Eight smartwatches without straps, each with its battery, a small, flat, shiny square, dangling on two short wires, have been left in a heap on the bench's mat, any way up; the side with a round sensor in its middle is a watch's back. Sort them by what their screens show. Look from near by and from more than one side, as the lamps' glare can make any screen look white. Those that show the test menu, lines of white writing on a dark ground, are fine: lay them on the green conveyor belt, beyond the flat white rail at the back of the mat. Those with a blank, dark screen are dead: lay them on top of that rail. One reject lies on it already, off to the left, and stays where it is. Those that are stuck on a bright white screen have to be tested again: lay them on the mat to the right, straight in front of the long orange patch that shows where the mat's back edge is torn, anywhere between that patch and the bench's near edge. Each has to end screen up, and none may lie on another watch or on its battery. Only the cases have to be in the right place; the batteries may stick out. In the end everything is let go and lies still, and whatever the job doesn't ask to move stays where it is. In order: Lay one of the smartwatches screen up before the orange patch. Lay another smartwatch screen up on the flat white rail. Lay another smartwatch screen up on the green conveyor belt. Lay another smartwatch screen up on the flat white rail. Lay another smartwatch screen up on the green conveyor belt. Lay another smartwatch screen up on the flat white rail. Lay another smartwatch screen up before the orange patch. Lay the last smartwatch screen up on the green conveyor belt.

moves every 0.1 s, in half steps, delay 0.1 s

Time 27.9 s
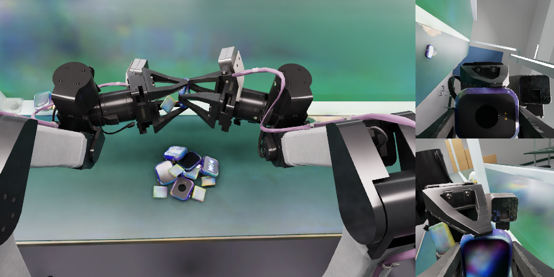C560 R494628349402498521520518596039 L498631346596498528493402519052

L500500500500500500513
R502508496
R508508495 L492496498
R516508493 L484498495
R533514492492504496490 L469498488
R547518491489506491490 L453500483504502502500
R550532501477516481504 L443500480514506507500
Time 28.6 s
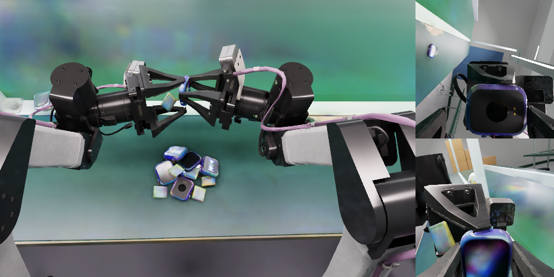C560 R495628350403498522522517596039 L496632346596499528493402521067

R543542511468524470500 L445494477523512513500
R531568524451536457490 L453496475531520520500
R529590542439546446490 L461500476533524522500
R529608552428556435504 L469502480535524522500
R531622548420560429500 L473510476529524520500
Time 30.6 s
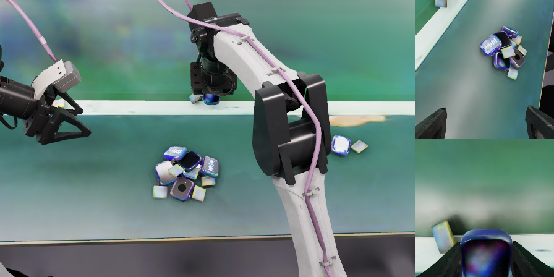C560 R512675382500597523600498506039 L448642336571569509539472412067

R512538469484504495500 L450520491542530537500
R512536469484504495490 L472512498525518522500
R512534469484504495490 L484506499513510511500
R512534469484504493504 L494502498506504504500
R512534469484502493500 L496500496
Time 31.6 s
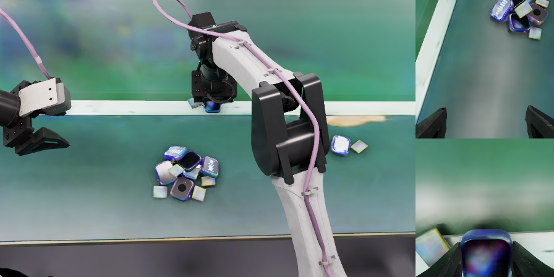C560 R513680379502598519600497504039 L440645335559579516527500404067

R502500494498500500490
R502500494
R502500494498500500504
R502500494
R502500494
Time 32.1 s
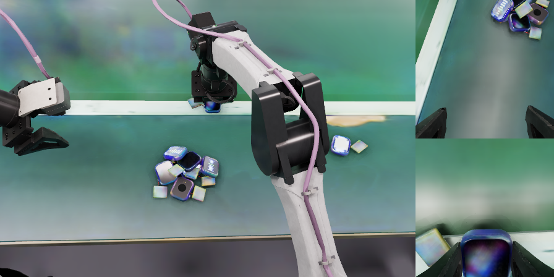C560 R513680379502598519600497504039 L440645335558580516527500404067

R502500496498500500490
R502500496
R502496496498500500515
R502494496498500500515
R500490498498500500511
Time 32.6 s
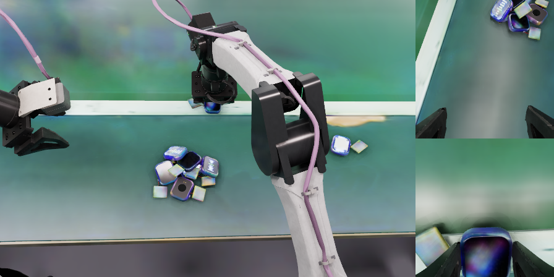C560 R514680378503598518600496504047 L440645335559579516527500404067

R496486502
R496476502
R496466506
R496444506
R493422512508498504500
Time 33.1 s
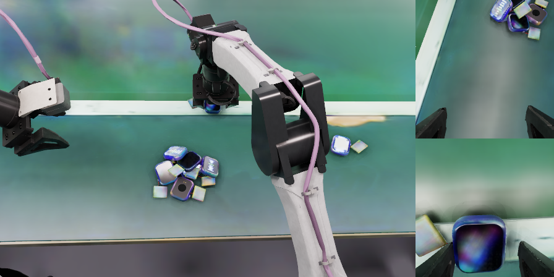C560 R515680375505599514600494504053 L440645335559579516527499404067

R490408505508494506500
R486398497509490509500
R471394476503472512500
R454390461499454516500
R434406438491430521506
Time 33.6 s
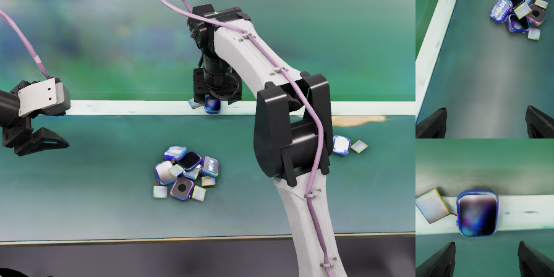C560 R515671371505599510599494510053 L440645335559579516527499404067

R421424421482412525506
R413450412478400527506
R412468406474394526500
R417482413476400529500
R423494419476406529500
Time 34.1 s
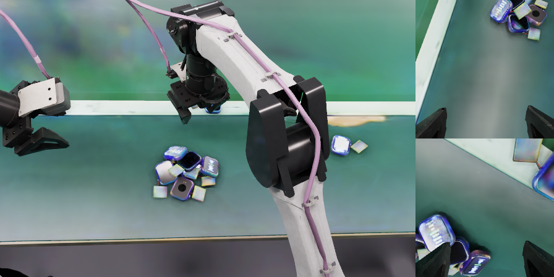C560 R502664355495600492581509558061 L440645335559579516527499404067

R439498442482426525500
R454504459487444521500
R469500482493466518500
R478494497497480514500
R484494503499490512500
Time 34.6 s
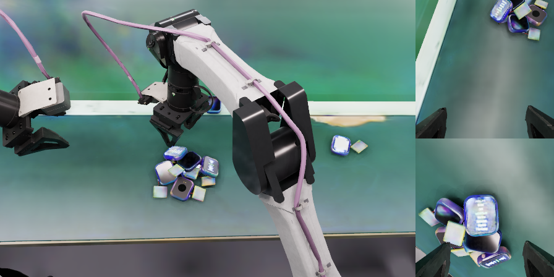C560 R494665343492597479553522582061 L440645335559579516527499404067

R484494507499494510500
R484494507501496510500
R482492507501496510500
R486492507501496510500
R488494507501498508500
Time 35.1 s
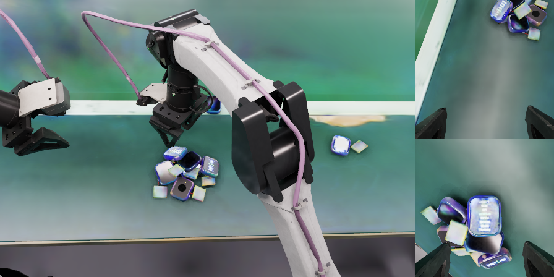C560 R493665343491597477550524583061 L440645335559579516527499404067

R494498504
hold
hold
R502502502
R502502504
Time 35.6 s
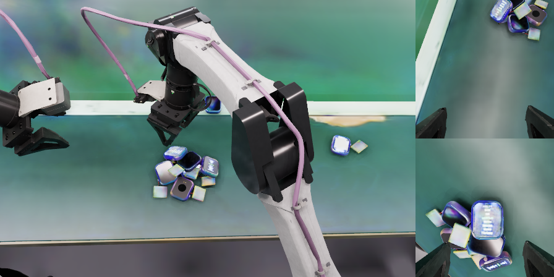C560 R491664344488597477549525584061 L440645335559579516527499404067

hold
hold
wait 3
R500508498
R500518494498500502500
R503538488
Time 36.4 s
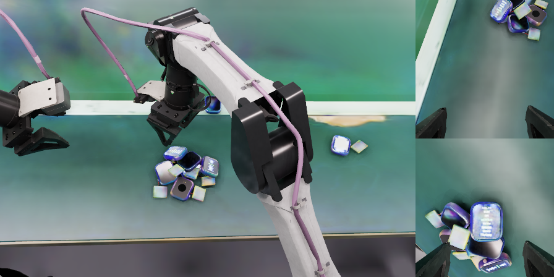C560 R491665344488597477549526584061 L440645335559579516527499404067

R503546482494502504500
R497544484
R491532491502502506500
R486522499506502506500
R488520499506502506500
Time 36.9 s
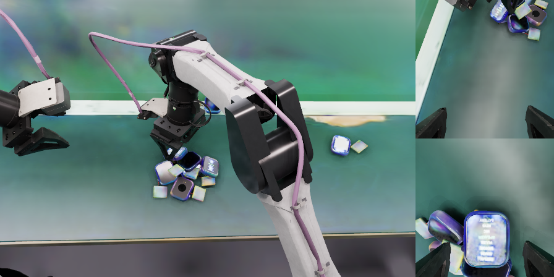C560 R492676340489596473549529582061 L440645335559579516527499404067

R488512499506502504500
R488506497
R490498497
R492494494
R495494490
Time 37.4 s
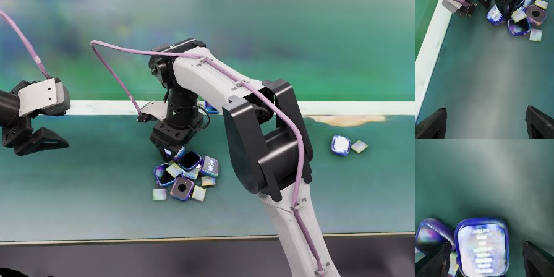C560 R491679342487596475548528583061 L440645335559579516527499404067

R497492490
R497492490
R497490490
R497490490
R497490492
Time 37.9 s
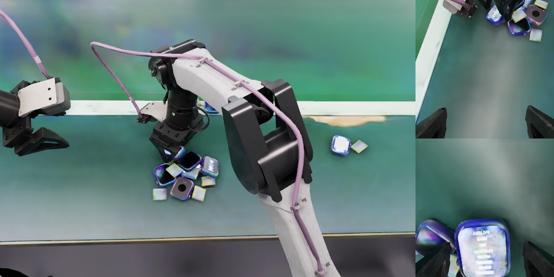C560 R491680341487596475549528583061 L440645335559579516527499404067

R498490496
R498490502
R500490504
R500492504
R500494502
